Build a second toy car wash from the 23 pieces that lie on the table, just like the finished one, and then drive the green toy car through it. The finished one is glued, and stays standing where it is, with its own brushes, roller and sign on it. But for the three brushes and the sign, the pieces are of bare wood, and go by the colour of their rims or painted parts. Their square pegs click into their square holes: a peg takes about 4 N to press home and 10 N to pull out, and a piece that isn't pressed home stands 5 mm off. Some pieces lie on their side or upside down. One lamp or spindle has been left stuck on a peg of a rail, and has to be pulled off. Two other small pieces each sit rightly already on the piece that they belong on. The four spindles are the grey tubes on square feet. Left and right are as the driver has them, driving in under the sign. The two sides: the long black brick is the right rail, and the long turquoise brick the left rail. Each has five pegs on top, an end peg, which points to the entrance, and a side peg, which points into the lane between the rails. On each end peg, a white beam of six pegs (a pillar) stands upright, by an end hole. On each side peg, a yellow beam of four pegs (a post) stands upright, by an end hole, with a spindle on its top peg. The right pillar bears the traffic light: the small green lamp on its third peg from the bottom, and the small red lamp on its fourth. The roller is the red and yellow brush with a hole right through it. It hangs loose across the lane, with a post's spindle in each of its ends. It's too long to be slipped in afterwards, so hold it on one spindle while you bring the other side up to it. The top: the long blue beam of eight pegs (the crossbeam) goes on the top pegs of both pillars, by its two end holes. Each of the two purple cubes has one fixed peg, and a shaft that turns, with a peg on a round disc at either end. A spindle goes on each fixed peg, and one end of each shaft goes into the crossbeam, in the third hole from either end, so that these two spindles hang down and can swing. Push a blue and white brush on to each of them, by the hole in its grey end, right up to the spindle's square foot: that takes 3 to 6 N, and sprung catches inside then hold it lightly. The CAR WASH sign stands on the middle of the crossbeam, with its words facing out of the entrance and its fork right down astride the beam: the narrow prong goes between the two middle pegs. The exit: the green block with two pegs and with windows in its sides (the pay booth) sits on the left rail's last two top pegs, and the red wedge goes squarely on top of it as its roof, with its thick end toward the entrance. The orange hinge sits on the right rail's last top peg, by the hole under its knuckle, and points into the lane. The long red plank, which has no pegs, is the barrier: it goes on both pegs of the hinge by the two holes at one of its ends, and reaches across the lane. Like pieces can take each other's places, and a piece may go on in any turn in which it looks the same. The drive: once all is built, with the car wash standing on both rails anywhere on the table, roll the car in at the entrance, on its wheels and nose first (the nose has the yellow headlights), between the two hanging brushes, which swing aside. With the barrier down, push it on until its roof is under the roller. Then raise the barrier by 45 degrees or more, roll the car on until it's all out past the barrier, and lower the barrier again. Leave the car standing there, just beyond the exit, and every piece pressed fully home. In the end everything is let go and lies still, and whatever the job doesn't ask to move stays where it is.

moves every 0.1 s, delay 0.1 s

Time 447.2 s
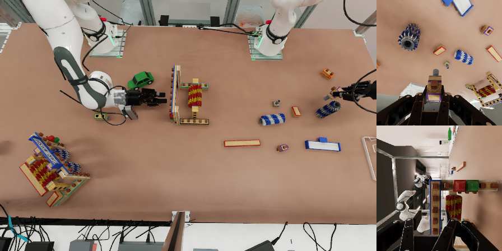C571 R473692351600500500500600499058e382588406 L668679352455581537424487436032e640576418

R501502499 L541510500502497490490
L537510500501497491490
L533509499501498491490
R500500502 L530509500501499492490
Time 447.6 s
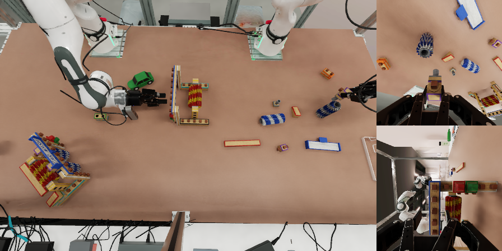C571 R474692350600500499500600500058e382588406 L677681352459584536427494432032e642578416

R499499503 L527508500501499493490
R498499502 L523507500501499494490
R498499502 L519508500501500495490
R498498501 L516510501500501495490
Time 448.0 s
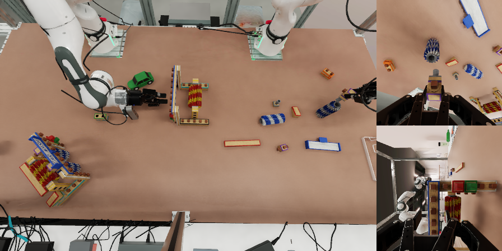C571 R474693350600500499500600500058e382588406 L682682352462585536428497431032e643579415

R498497501 L513512501500501496490
R499497500 L512513501500501496490
R499497500 L511514502500501496490
R499497500 L510512503500501497490
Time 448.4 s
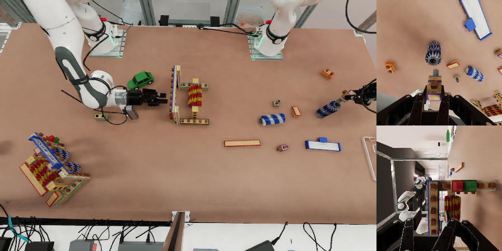C571 R474693350600500498500600500058e382588406 L683684351463586536428498431032e643580414

R499497500 L509509504
R499498500 L508506504
L508504504
L508504504
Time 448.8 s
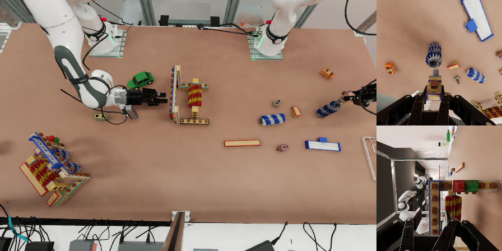C571 R474692351600500498500600500058e382588407 L684686351464586536428499431032e643580413

L506503504
L503503504
L500502503
L499501502
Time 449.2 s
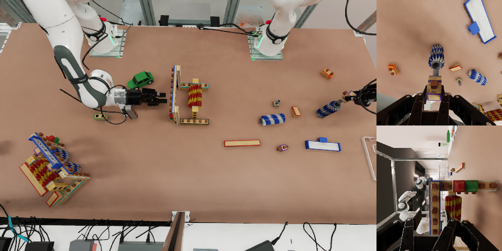C571 R474692350600501498499600500058e382588407 L686687352465586536428500431032e643580413

L498500501
L498499500
L498498500
L498498500
L499498500
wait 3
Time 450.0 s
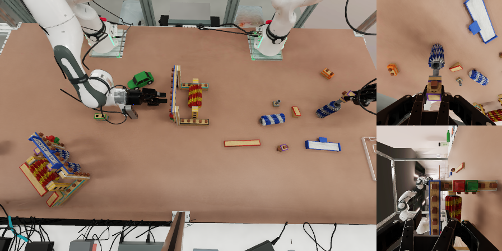C571 R474692351600500498500600500058e382588407 L685687352465586537427500431032e643580414

hold
hold
hold
hold
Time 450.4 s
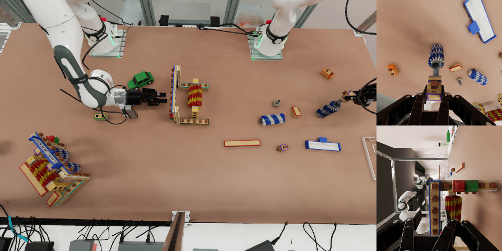C571 R474692350600500498500600500058e382588407 L685687352465586536427500431032e643580414

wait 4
L504503497
L507505494
L507505494
L506505494
L505506494
L504506494
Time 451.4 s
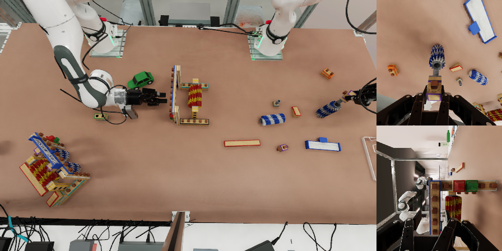C571 R474692350600500498500600500058e382588407 L686687352465587536427499431032e644580414

L504506494
L503505494
L503504494
L503504494
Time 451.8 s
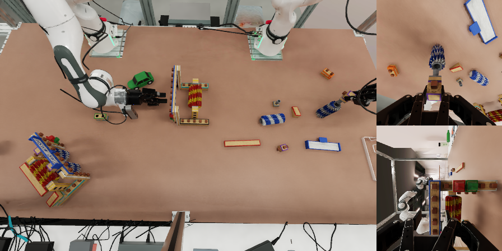C571 R474692350600500498500600500058e382588407 L686688352465587536427499431032e644580413

L504504494
L503504494
L502503495
L501502497
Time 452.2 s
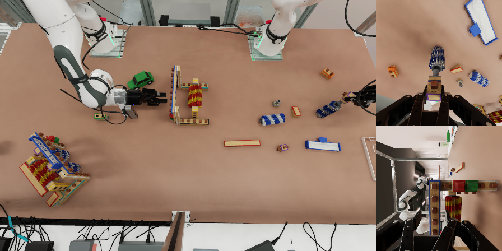C571 R474692350600500498500600500058e382588407 L687689351466587536427500432032e644581412

hold
L498499500
L497499501
L497499501
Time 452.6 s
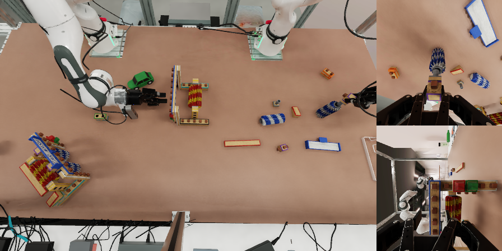C571 R474692351600500498500600500058e382588407 L688690350466587537427501432032e644582411

L497499501
L496500501
L496500501
L496500501
L496501501
L497501501
L497502501
L498502502
L499502502
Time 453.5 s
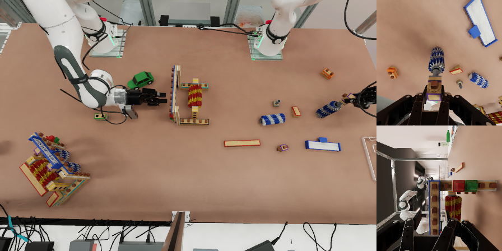C571 R474692350600500498500600500058e382588407 L687690350465586536427500431032e644582411

L499502502
L499502502
L499502502
L499502502
L500502501
L500503500
L501504499
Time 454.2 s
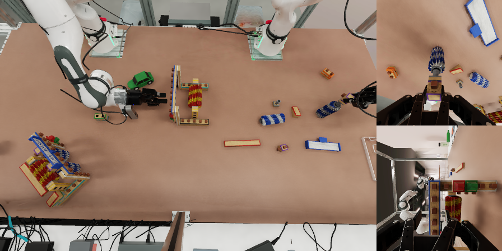C571 R474692350600500498500600500058e382588407 L687691351465586537427500431032e644582411

L501506499
L501507499
L502509498
L502508498
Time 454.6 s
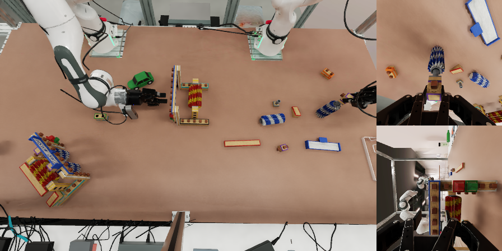C571 R474692350600500498500600500058e382588407 L686691352464586537427500431032e645582411

L503506497
L503504497
L503503496
L503503496
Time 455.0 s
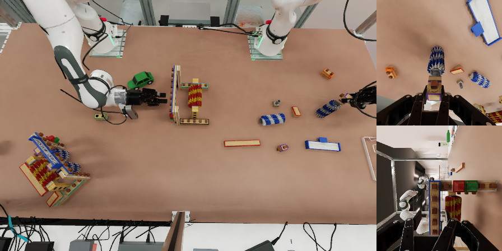C571 R474692350600500498500600500058e382588407 L686692352464586537427500431032e645583411

L502503496
L502503497
L501502498
hold
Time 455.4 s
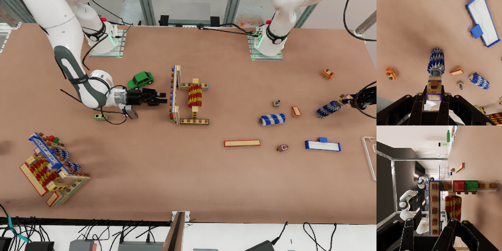C571 R474692350600500498500600500058e382588407 L687693351465586536427500431032e645583410

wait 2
L499505500
L499510500
L499514500
L499517500
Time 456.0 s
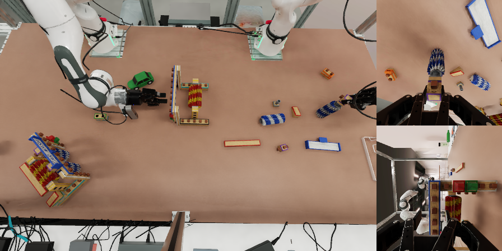C571 R474692350600500498500600500058e382588407 L687695351465587536427500431032e645583410

L500516500
L501516501501500499490
L501515501
L501514501
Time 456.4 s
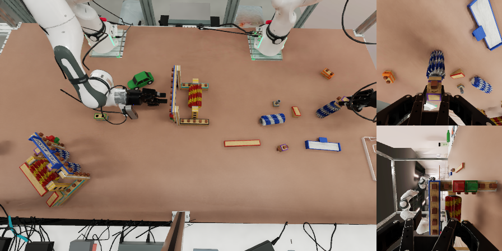C571 R474692350600500498500600500058e382588407 L687698351465587536427500431032e645584409

L502515501
L502518502
L502519502
L502519502
L502519502
L502519502
L502519502
L502519502
L502519502
L502519502
L502519502
L501514501
L501509501
L500505500
L500500500500500500490
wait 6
R507500501500499499500
R512500501
R516500501
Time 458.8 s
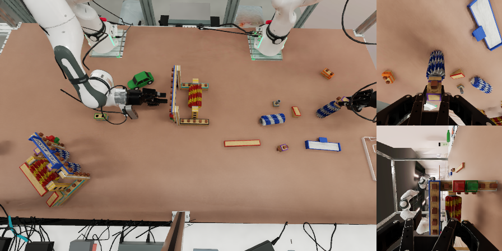C571 R475691351600500499500600500058e382588406 L687698351465587536428499431032e645584409

R515501500
R514503499
R513504497
R513505497
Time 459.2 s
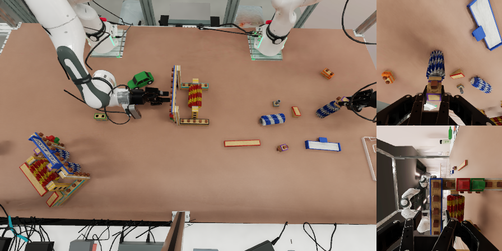C571 R478691352600499501501600500058e383589406 L687698350465587536428499431032e645584409

R513505496
R514505496
R515505495
R512505495
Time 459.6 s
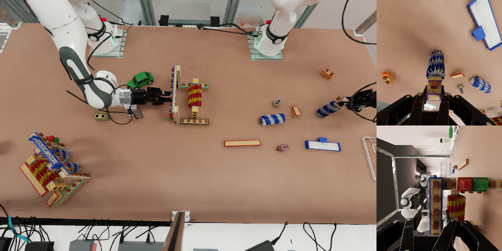C571 R480691352600498501502600499058e384589406 L687698350465587536428499431032e645584409

R509505495
R507505495
R505504495
R505504497
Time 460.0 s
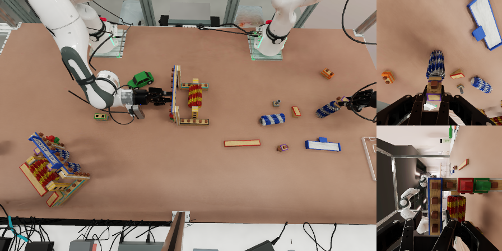C571 R482691351600499500501600500058e385589406 L687698350465587536428499431032e645584409

R503502498
R501501499
hold
R498500499
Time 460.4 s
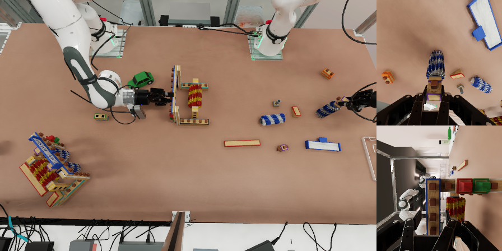C571 R483692351600500499500600500058e385590406 L687698350465587536428499431032e645584409

hold
hold
hold
hold
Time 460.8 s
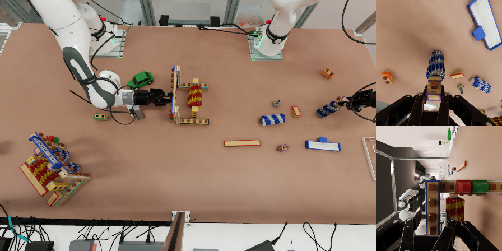C571 R483692351600500499500600500058e385590406 L687698350465587536428499431032e645584409

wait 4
R500499500500500500460
R500499500500500500460
R500499500500500500460
R500499500500500500460
